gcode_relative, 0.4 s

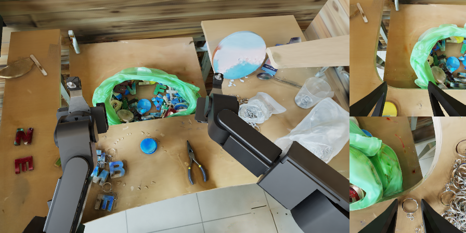R 589 -184 75, 32 -6 -94, -20 -98 0, 35. L 579 162 151, 68 7 -73, 10 -99 0, 60. Camera 272 20 750, 42 -13 -90, -10 -99 10

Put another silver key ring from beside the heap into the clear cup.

T1 G91 G1 X0.3 Y-0.6 Z0.8 A0.2 B-0.3 C-0.1 S20.6
T2 G91 G1 X0.0 Y0.0 Z0.0 A0.0 B0.0 C0.0 S60.0
